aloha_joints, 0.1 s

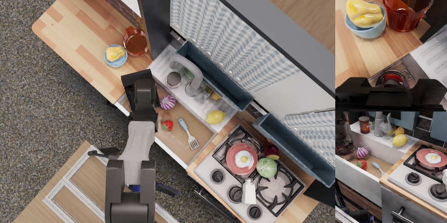R joints 41 119 57 6 -11 -12, 300 290 -65, 30 50 -81, 84 -54 -3, 45. Camera 267 143 879, 6 6 -100, 67 -74 0
[0.713, 2.075, 0.991, 0.112, -0.191, -0.213, 0.61]

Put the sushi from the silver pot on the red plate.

[0.679, 1.878, 1.012, -0.099, -0.200, -0.238, 0.48]
